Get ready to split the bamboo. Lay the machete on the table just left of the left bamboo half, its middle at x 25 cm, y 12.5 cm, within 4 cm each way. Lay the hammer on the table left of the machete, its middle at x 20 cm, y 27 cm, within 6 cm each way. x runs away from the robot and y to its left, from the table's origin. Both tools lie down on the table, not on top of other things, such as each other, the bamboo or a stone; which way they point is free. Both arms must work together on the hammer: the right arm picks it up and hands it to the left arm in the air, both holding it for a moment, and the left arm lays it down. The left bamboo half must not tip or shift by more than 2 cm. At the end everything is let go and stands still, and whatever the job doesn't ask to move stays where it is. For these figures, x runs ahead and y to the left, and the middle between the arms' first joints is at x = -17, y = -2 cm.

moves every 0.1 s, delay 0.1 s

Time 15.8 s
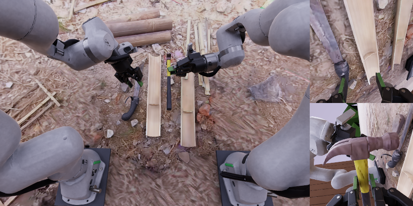C567 R511669362403500476501600500025e588565319 L474682353549581467583445488060e409543298

L515481508499496480500
L517482508499496480500
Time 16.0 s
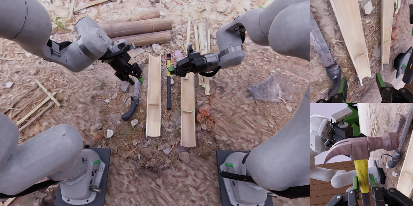C567 R511669362403500476501600500025e588565319 L477677354564570468572431492060e405544299

L519485507500496481500
L520487504499496481500
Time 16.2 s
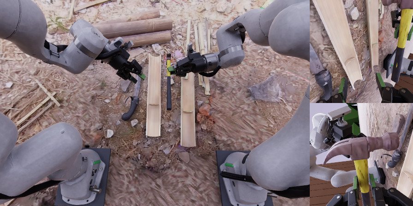C567 R511669362403500476501600500025e588565319 L481674356574560470562422494060e401546301

L523490502499496481500
L524492502499496480500
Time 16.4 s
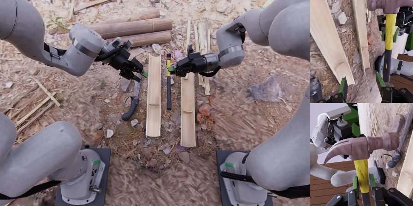C567 R511669362403500476500600500025e588565319 L485672356580552471553415495060e397549303

L524495500500496480500
L524496499500496481500
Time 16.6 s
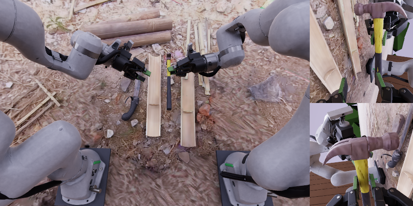C567 R511669362403500476500600500025e588565319 L490670356588539473540408497060e392554307

L523497499499496481500
L523497498499496481500
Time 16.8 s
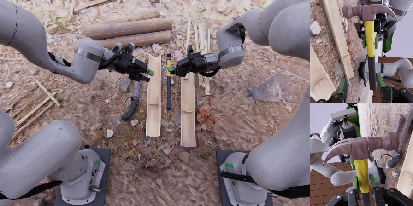C567 R511669362403500476500600500025e588565319 L495669355593527476527404498060e387560311

L524500498499496481500
L523502497499496481500
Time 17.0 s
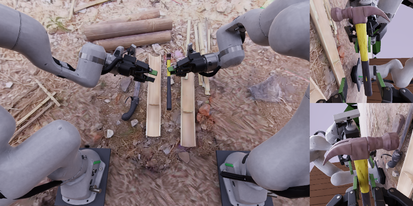C567 R511669362403500476500600500025e588565319 L500668354597513479513401499060e382568316

L522502497499498487500
L519503497499499494500e503517513
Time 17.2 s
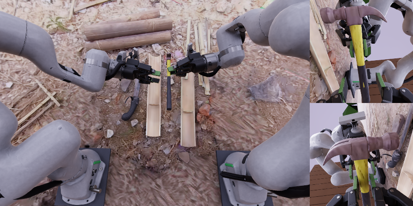C567 R511669362403500476500600500025e588565319 L505668354598500481500400500060e379576320

L513501498e509502506
L511501498
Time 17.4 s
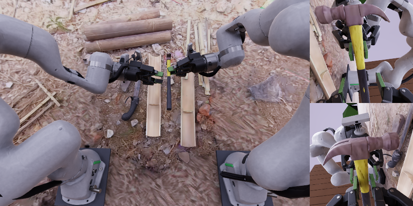C567 R511669362403500476500600500025e588565319 L508668353598500480500400500060e381577321

L508503498
L508503498
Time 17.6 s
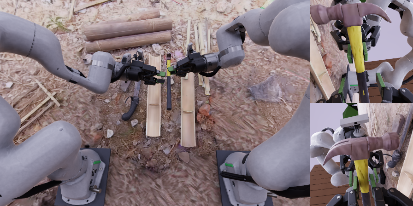C567 R511669362403500476500600500025e588565319 L509668353598500481500400500060e381577322

L509504498
L508503499
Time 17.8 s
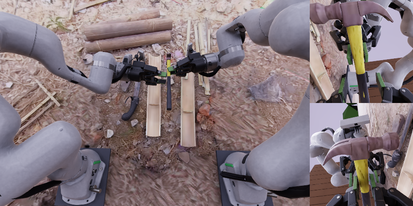C567 R511669362403500476500600500025e588565319 L511668353598500481500400500060e382578322

L507503499
L508503498
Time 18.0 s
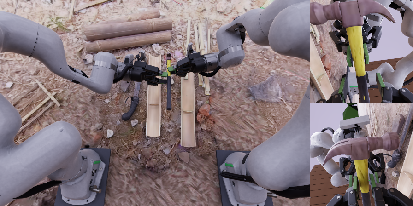C567 R511669362403500476500600500025e588565319 L512668352598500480500400500060e382578323

L508503498
L506503499
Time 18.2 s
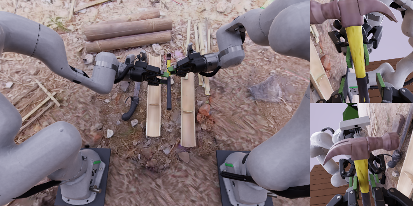C567 R511669362403500476500600500025e588565319 L514668352598500480500400500060e383578323

L502503500500500500460
L500503500500500500460
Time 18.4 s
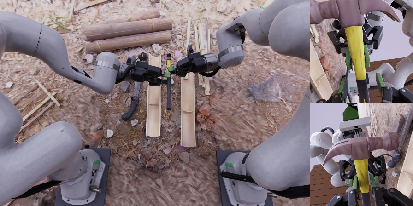C567 R511669362403500476500600500025e588565319 L514668352598500481500400500058e383579323

L500503499500500500460
L500503499500500500460
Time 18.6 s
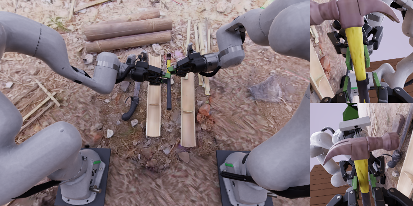C567 R511669362403500476500600500025e588565319 L514668352598500481500400500038e383579323

L500503499500500500463
L500503499500500501473
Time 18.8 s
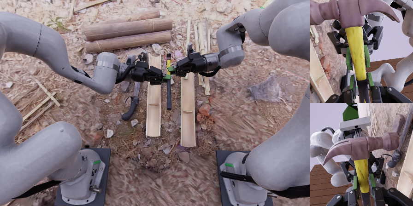C567 R511669362403501476501600500025e588565319 L514668352598499481499400500026e383579323

L500502500500500501475
L500502500500500501475
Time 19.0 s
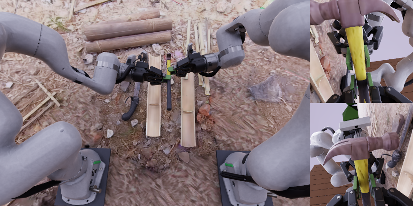C567 R511669362403501476501600500025e588565319 L514668352598500481500400500026e383579323

L500502500500500501475
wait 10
L500502499
L500502499
R500500500500500501535 L500502499
R500500500500500501535 L500502499
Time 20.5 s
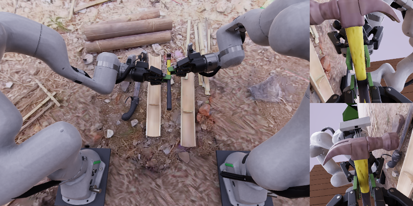C567 R511669362403500476500600500029e588565319 L514668352598500481500400500026e383579323

R500500500500500501535 L500502499
R501502500500501499526
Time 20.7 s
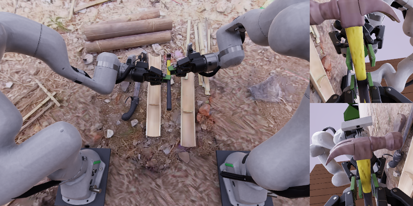C567 R511668362403499476499600500048e588565319 L514670352598501481501400500026e383579324

R511504503500501498517 L488499499
R520506504500500498507 L476498501
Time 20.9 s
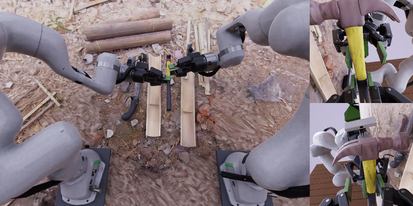C567 R512668363403500477500600500060e589565319 L513670352598501481501400500026e382579323

R524505503 L465499501500500502490
R521504503 L464499500499500505490
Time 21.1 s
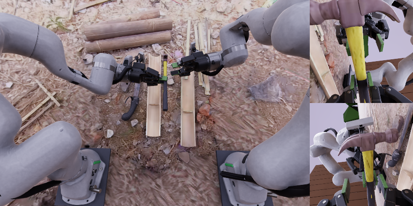C567 R517667364403500477500600499060e590565319 L505671353598502481503400500026e380577321

R518505503 L468499498499500512490
R517505503 L468500499500500516490
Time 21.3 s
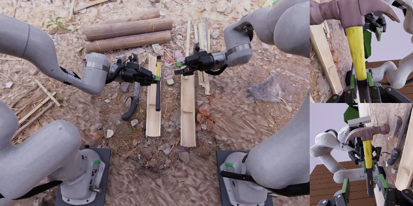C567 R522667365403500476500600499060e592565319 L497673353597514482514401501026e381568315

R517505503 L467501499500500518490
R517505502 L468500499499500517490
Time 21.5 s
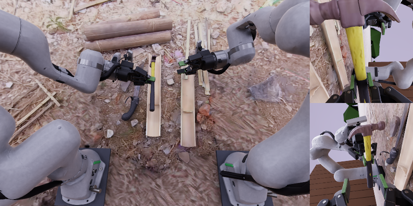C567 R525667366403500477500600499060e594566320 L490673352594527482528404501026e385559310

R515505502 L467502499499499517490
R514505502 L467502500500499517490
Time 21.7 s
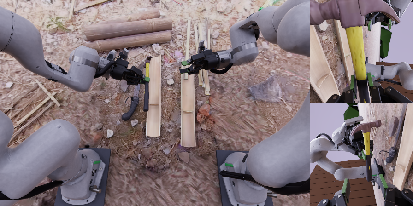C567 R528667367403500477500600499060e595566320 L482675353590539482540408501026e389552304

R513505502 L467501499500499517490
R513505502 L467502500500500517490
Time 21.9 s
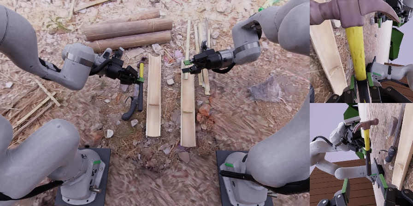C567 R530667367403500476500600499060e596566320 L477675352586548483549413502026e393548300

R512505501 L467502500499500517490
R511505501 L467502500499499517490e531481476
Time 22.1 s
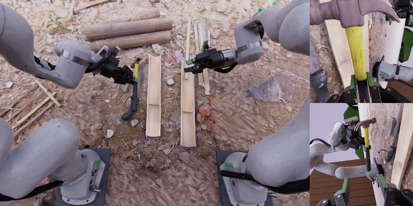C567 R533667368403500477500600499060e597567320 L468677352577561483562422502026e400542293

R510505501 L466503500500499518490e530484477
R510505501 L467504500500499518490
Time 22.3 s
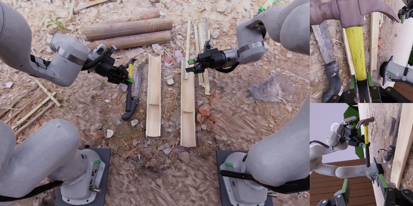C567 R535667368403500476500600499060e597567320 L462677352571569484570429503026e405540290

R509505501 L467505500499499518490
R509505501 L466505501499499517490
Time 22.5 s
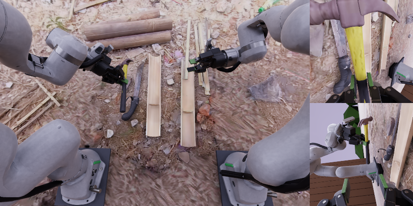C567 R537667369403500476500600499060e598568321 L454679352559579484581441504026e410537286

R508505501 L466507501499500518490
R508505500 L468509501500500518490
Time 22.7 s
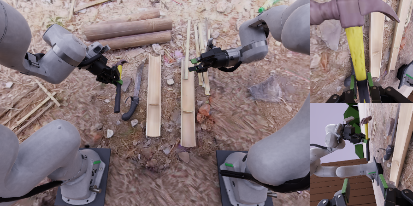C567 R538667369403500476500600499060e599568321 L448680352551584483586449504026e411537284

R507505500 L468513501500499518490
R507505500 L468515501500499518490
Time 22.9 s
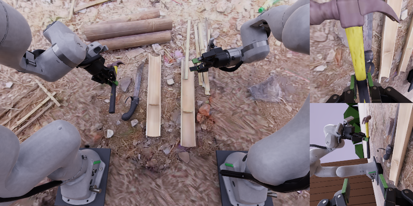C567 R539667369403500476500600499060e599568321 L442683352539590484592461505026e412536283

R505505500 L471519501499499519490
R502505499 L475523502499499519490
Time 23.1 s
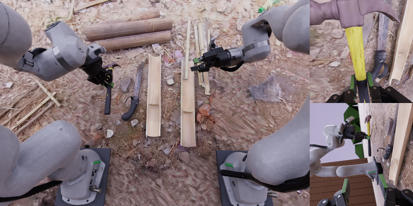C567 R541667370403500476500600499060e600568321 L435686352527595483596474506026e411537285

R500505499 L479528502500499518490
R500505499 L481529503500499518490
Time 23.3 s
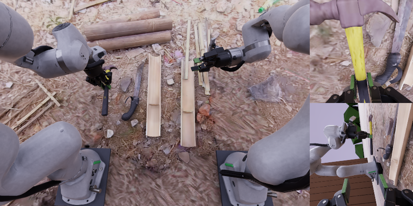C567 R541667370403500476500600499060e600568321 L430694352512598482599489506026e409539290

R500506499 L487528503500500513490
R500506499 L492526504500500508490
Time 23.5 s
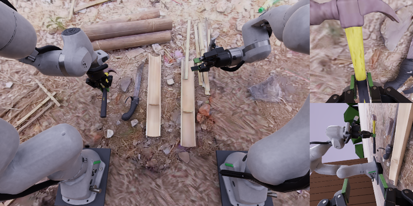C567 R541668370403500476500600499060e600568321 L428698351504598482600497506026e407542294

R500504499 L495514504501499503490
L496511503
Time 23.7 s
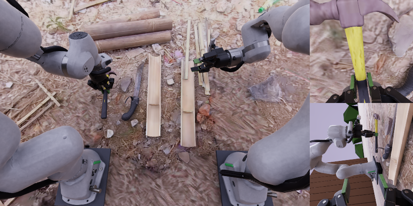C567 R541668370403500476500600499060e600569321 L427703352502598482600499507026e406544299

L499510503
L499511502
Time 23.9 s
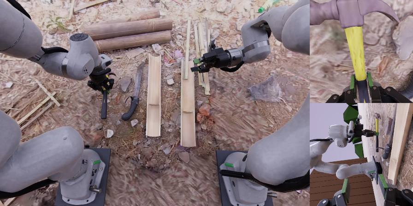C567 R541669370403500476500600499060e600569321 L427705352502598482600499507026e405546301

L499511502
L498507503
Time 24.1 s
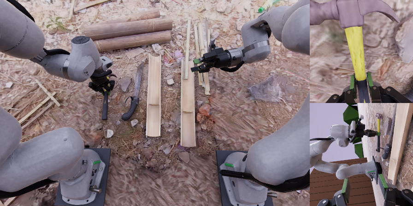C567 R541669369403500476500600499060e600569321 L427707352502598482600499507026e405547303

L500507503
L501507503
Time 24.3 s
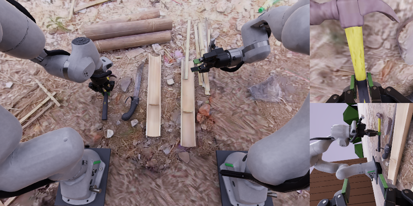C567 R541669369403500476500600499060e600569321 L427709352502598482600499507026e404548304

L499506503
L499505502
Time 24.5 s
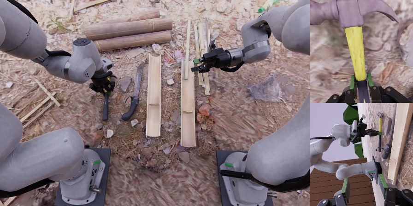C567 R541669369403500476500600499060e600569321 L427710352502598482600499507026e404549305

L500506502
L500506502
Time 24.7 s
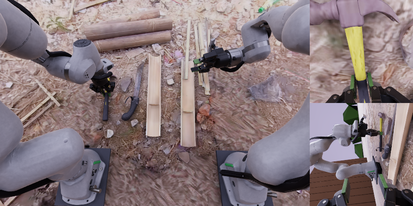C567 R541669369403500476500600499060e600569321 L427711352502598482600499507026e404549306

L500504502501500501535
L499501502501500501535
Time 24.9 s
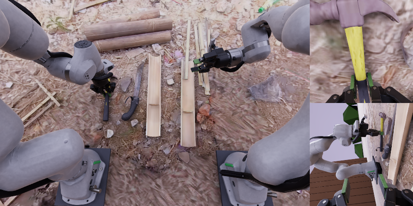C567 R541669369403500476500600499060e600569321 L427713352502598482600500507026e404550307

L500499502500500500535
L499499501500500500526
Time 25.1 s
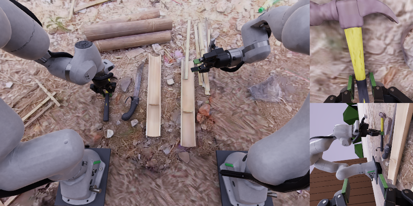C567 R541669369403500476500600499060e600569321 L427713352501599483600500507043e404550307

L499500500500500500517
L500500500500500500508
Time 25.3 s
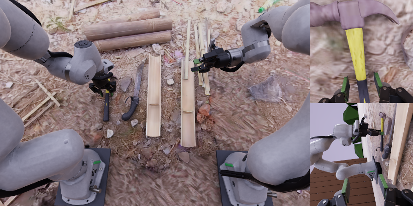C567 R541669369403500476500600499060e600569321 L427712353501599483600500507061e404550307

hold
hold
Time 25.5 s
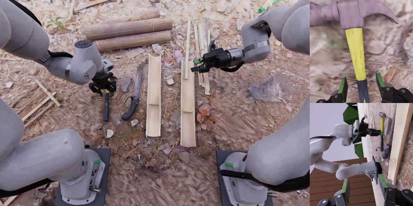C567 R541669369403500476500600499060e600569321 L427712353501599483600500507061e404550307

L500489502
L500477504
L499461506
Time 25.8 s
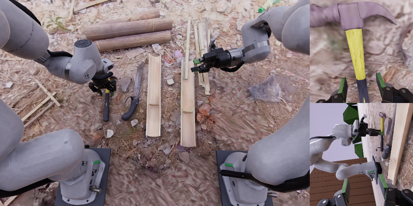C567 R541669369403500476500600499060e600569321 L427706354501599483600500507061e405546302

L499456505
L500455505
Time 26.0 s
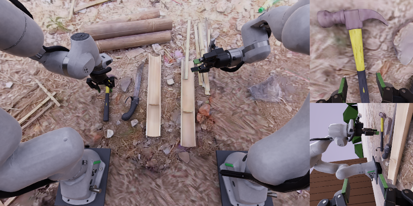C567 R541669369403500476500600499060e600569321 L426697356501599483600500507061e408542295

L501456505
L501463505
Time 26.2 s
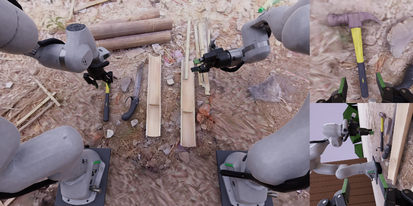C567 R541669369403500476500600499060e600569321 L426688357501599483600500507061e412538288

L500471504
L500487502
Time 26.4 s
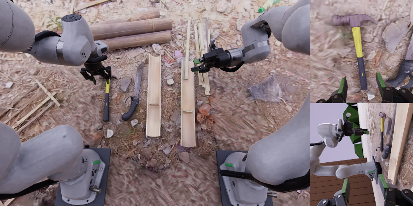C567 R541669369403500476500600499060e600569321 L426683358501599483600500507061e414537284

L500497500
L501502499
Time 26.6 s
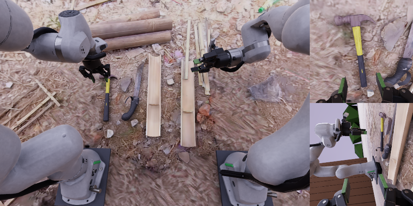C567 R541669369403500476500600499060e600569321 L426683358501599483600500507061e414536284

hold
hold
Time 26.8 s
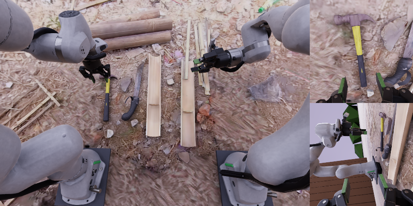C567 R541669369403500476500600499060e600569321 L426683358501598483600500507061e414536284

hold
hold
